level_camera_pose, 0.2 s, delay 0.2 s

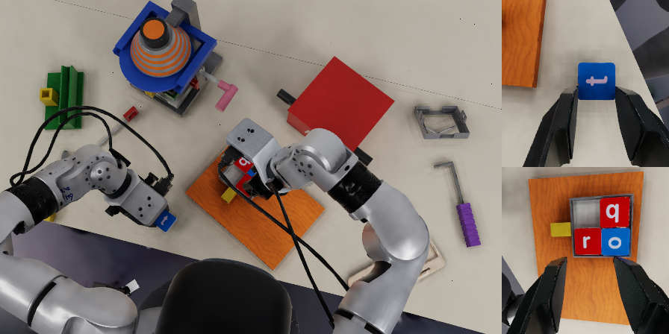R 9 828 179, -34 94 8, 66 18 73, 39. L -157 879 128, 46 82 -34, -60 1 -80, 29. Camera 911, 0 97 23, 100 0 0
R502707295466594508566518573039 L461720282546582466440501420029

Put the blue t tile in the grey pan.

R509707294465593508566518573039 L464717287540586468441497419018
